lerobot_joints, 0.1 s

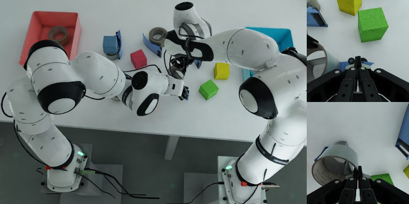R joints 38 11 -5 -117 2 115 6, 418 -106 82, -22 -11 -97, 47 -88 -1, 4. L joints -44 11 -23 -144 -22 197 23, 324 -117 73, 33 -57 -75, -87 -50 -1, 0. Camera -246 -4 1195, 40 2 -92, 8 -100 1
{"right_j1.pos": 38.1, "right_j2.pos": 10.6, "right_j3.pos": -4.8, "right_j4.pos": -117.3, "right_j5.pos": 1.8, "right_j6.pos": 115.1, "right_j7.pos": 5.6, "right_grip.pos": 5, "left_j1.pos": -44.2, "left_j2.pos": 11.5, "left_j3.pos": -22.9, "left_j4.pos": -143.8, "left_j5.pos": -22.1, "left_j6.pos": 197.5, "left_j7.pos": 23.1, "left_grip.pos": 0}

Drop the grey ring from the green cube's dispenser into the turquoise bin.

{"right_j1.pos": 38.2, "right_j2.pos": 7.9, "right_j3.pos": -4.9, "right_j4.pos": -117.5, "right_j5.pos": 1.2, "right_j6.pos": 113.0, "right_j7.pos": 6.4, "right_grip.pos": 0, "left_j1.pos": -44.5, "left_j2.pos": 12.1, "left_j3.pos": -22.6, "left_j4.pos": -143.7, "left_j5.pos": -22.3, "left_j6.pos": 196.8, "left_j7.pos": 23.4, "left_grip.pos": 0}
